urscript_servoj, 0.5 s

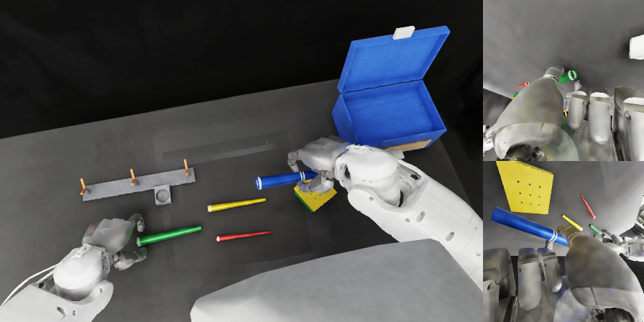R joints 37 -45 44 100 -120 30 -17, 444 -131 114, -1 25 -97, -100 2 2, 20, tips -40 -81 196, -37 -107 195, -19 -77 100, 0 -79 94, 19 -84 81. L joints 53 -58 1 88 -107 -7 -15, 397 257 16, 1 -17 -99, 100 6 0, 40, tips -47 74 198, -43 121 198, -17 76 101, 2 78 95, 22 81 85. Camera 191 52 875, 38 -8 -92, -20 -98 0
servoj([0.6516, -0.7856, 0.7755, 1.7459, -2.0975, 0.5266, -0.3045]) # right
rq_move(201) # right
set_thumb([-0.040, -0.081, 0.196]) # right
set_index([-0.037, -0.107, 0.195]) # right
set_middle([-0.019, -0.077, 0.100]) # right
set_ring([0.000, -0.079, 0.094]) # right
set_little([0.019, -0.084, 0.081]) # right
servoj([0.9310, -1.0196, 0.0221, 1.5373, -1.8668, -0.1208, -0.2588]) # left
rq_move(147) # left
set_thumb([-0.047, 0.074, 0.198]) # left
set_index([-0.043, 0.121, 0.198]) # left
set_middle([-0.017, 0.076, 0.101]) # left
set_ring([0.002, 0.078, 0.095]) # left
set_little([0.022, 0.081, 0.085]) # left

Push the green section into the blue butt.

rq_move(255) # right
servoj([0.9260, -1.0136, 0.0206, 1.5274, -1.8691, -0.1314, -0.2564]) # left
rq_move(255) # left
set_thumb([-0.042, 0.084, 0.194]) # left
set_index([-0.039, 0.109, 0.194]) # left
